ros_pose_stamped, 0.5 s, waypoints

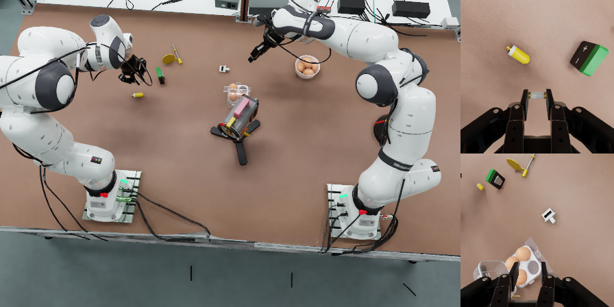R 582 -50 178, -14 53 -83, 72 -52 -45, 36. L 460 451 136, 1 -12 -99, 73 -67 9, 27. Camera -302 10 1276, 36 1 -93, 6 -100 1
right_pose: {position: {x: 0.5824, y: -0.0498, z: 0.1779}, orientation: {x: -0.870, y: -0.401, z: -0.049, w: 0.284}}
right_gripper: {position: 0.0363}
left_pose: {position: {x: 0.4605, y: 0.4505, z: 0.1358}, orientation: {x: 0.915, y: 0.400, z: -0.017, w: 0.056}}
left_gripper: {position: 0.0269}

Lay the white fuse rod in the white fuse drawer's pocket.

right_pose: {position: {x: 0.6368, y: -0.0037, z: 0.0886}, orientation: {x: -0.723, y: -0.594, z: -0.212, w: 0.283}}
right_gripper: {position: 0.0365}
left_pose: {position: {x: 0.5558, y: 0.2682, z: 0.1209}, orientation: {x: 0.853, y: 0.514, z: -0.049, w: 0.080}}
left_gripper: {position: 0.0003}
